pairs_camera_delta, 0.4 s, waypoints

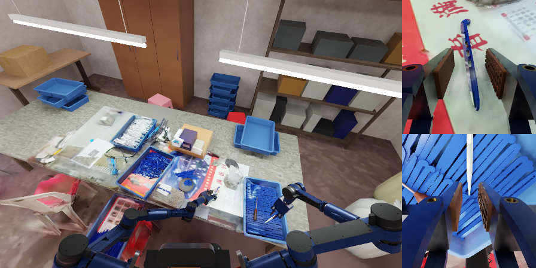R 479 536 1143, -15 75 65, 50 62 -60, 17. L 103 462 1353, 49 6 87, 74 50 -45, 34. Camera 1298, 3 -71 -71

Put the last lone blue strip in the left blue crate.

R: position x=+0 y=+1 z=+0 rotation rx=+0.4 ry=-0.6 rz=+0.2 grip=-1 | L: position x=+0 y=+0 z=+0 rotation rx=-0.3 ry=+0.5 rz=+0.5 grip=-11
